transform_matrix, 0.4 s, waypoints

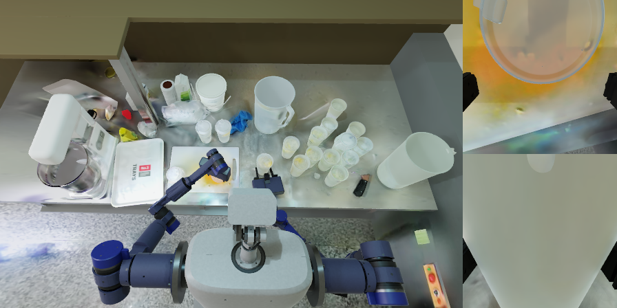R 505 -112 45, 98 17 -9, 17 -98 0, 67. L 451 135 51, 0 0 -100, -37 -93 0, 81. Camera -3 37 1286, 43 2 -90, 2 -100 -1
right matrix: 0.084 0.173 0.981 0.505 0.018 -0.985 0.172 -0.112 0.996 0.003 -0.086 0.045; gripper: 0.067
left matrix: 0.930 -0.368 0.000 0.451 -0.368 -0.930 -0.001 0.135 0.000 0.001 -1.000 0.051; gripper: 0.081

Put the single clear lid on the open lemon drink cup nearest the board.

right matrix: 0.084 0.175 0.981 0.505 0.018 -0.985 0.174 -0.112 0.996 0.003 -0.085 0.045; gripper: 0.064
left matrix: 0.926 -0.378 0.000 0.454 -0.378 -0.926 -0.002 0.132 0.001 0.002 -1.000 0.034; gripper: 0.082
